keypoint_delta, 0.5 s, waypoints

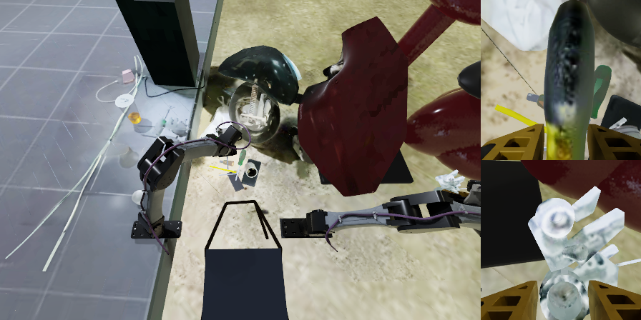R 781 711 236, 24 51 83, 97 -15 -19, 31. L -62 864 510, 4 87 50, 99 -10 9, 26. Camera 896, 0 89 46, 100 -1 0

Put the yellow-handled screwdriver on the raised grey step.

R506536583457509486398523509 L500500500473503497525498502
